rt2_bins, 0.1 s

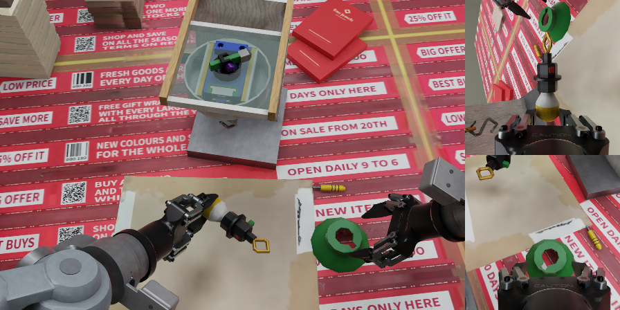R 413 -214 66, 24 44 -86, 87 -49 0, 72. L 465 23 118, 59 -56 -58, -43 39 -81, 36. Camera 126 24 840, 51 -6 -86, -11 -99 0

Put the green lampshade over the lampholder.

0 131 131 123 128 127 128 73 128 128 128 128 128 128 204
